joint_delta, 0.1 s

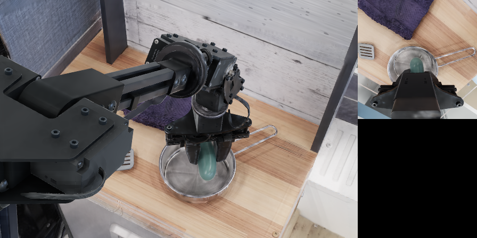R joints -2 16 19 4 52 -43, 323 -15 57, -2 1 -100, 60 -80 -2, 22. Camera -2 -159 618, 51 29 -81, 49 -87 0

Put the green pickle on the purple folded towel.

R502489503498498505478
